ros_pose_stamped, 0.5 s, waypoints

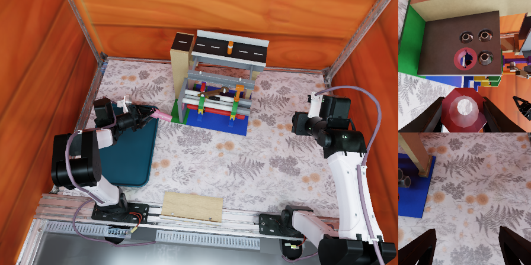R 309 -306 253, 69 0 -73, 0 -100 0, 59. L 366 232 132, 57 -79 -23, 1 -26 96, 34. Camera -135 19 940, 47 2 -88, 8 -100 2
right_pose: {position: {x: 0.3086, y: -0.3055, z: 0.2534}, orientation: {x: -0.929, y: -0.002, z: -0.369, w: 0.001}}
right_gripper: {position: 0.0586}
left_pose: {position: {x: 0.3657, y: 0.2321, z: 0.1318}, orientation: {x: 0.760, y: 0.185, z: 0.231, w: 0.578}}
left_gripper: {position: 0.0336}

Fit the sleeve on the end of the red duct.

right_pose: {position: {x: 0.3087, y: -0.3056, z: 0.2535}, orientation: {x: -0.929, y: -0.002, z: -0.369, w: 0.001}}
right_gripper: {position: 0.0597}
left_pose: {position: {x: 0.4260, y: 0.2267, z: 0.1184}, orientation: {x: 0.702, y: 0.216, z: 0.235, w: 0.637}}
left_gripper: {position: 0.0000}
